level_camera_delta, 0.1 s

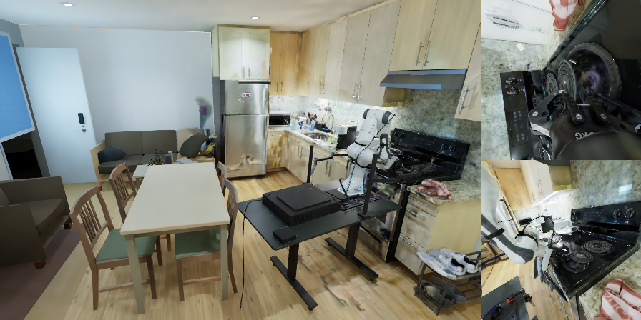R 1505 805 2124, 88 44 -18, -43 90 8, 31. Camera 899, 0 32 95, 100 0 0

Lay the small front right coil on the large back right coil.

R500487505497500483489
